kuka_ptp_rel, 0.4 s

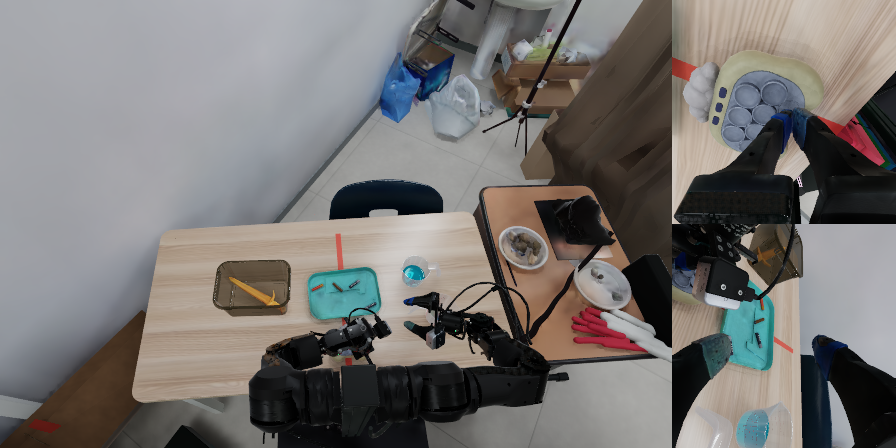R joints 19 73 -61 80 -11 -12 59, 239 -167 200, 33 90 -26, 55 4 84, 67. L joints -32 -6 77 82 -30 7 85, 179 -35 56, 1 -1 -100, -90 -43 -1, 0. Camera -109 45 1244, 53 -2 -85, -4 -100 0

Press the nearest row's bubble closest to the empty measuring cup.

R: GRIP(67.6)
L: PTP_REL {A1 -0.16, A2 -6.20, A3 -1.25, A4 8.22, A5 -1.27, A6 -0.03, A7 2.55}
